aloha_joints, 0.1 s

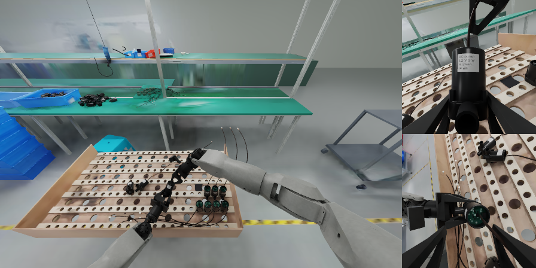R joints -54 -13 78 67 -52 -48 39, 555 209 261, -22 67 -70, 85 -22 -48, 65. L joints -8 44 -33 -90 22 -19 -13, 525 258 171, 94 -31 -12, -33 -91 -24, 45. Torso joints -195. Base. Camera 157 59 927, 77 0 -64, 0 -100 0
[-0.138, 0.772, -0.575, -1.578, 0.376, -0.338, -0.234, 0.50, -0.948, -0.231, 1.360, 1.166, -0.910, -0.830, 0.680, 0.73, -0.195, 0.000, 0.000, 0.000]

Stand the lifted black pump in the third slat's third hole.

[-0.137, 0.786, -0.577, -1.566, 0.355, -0.390, -0.221, 0.37, -0.964, -0.241, 1.375, 1.176, -0.964, -0.833, 0.675, 0.73, -0.195, 0.000, 0.000, 0.000]
